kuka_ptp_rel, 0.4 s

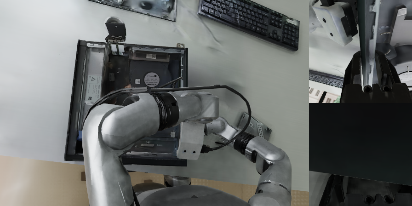R joints -39 -46 90 29 51 -43 43, 202 -44 8, -4 93 -37, 100 4 0, 50. L joints -110 27 -95 0 -7 -12 -61, 244 -60 142, 13 -22 -97, 10 97 -21, 19. Camera 152 200 700, 19 -31 -93, -6 -95 30

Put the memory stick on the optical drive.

R: PTP_REL {A1 0.30, A2 0.21, A3 -0.15, A4 0.35, A5 -0.23, A6 -0.27, A7 -0.02}
R: GRIP(29.7)
L: GRIP(0.0)
